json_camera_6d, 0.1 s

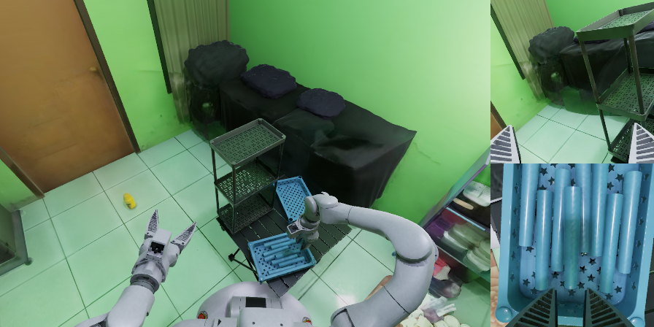R 259 382 1167, -3 70 72, -36 -67 64, 29. L -224 178 798, 5 -44 90, 94 32 10, 119. Camera 1187, 2 -70 -72
{"right": {"position": [0.259, 0.382, 1.167], "rotation": [-0.933, 0.241, -0.268, -0.359, -0.675, 0.645], "gripper": 0.029}, "left": {"position": [-0.224, 0.178, 0.798], "rotation": [0.330, -0.841, -0.428, 0.943, 0.318, 0.101], "gripper": 0.119}}

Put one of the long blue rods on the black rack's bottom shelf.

{"right": {"position": [0.259, 0.385, 1.170], "rotation": [-0.933, 0.241, -0.269, -0.360, -0.675, 0.644], "gripper": 0.029}, "left": {"position": [-0.224, 0.178, 0.798], "rotation": [0.330, -0.841, -0.428, 0.943, 0.318, 0.101], "gripper": 0.119}}
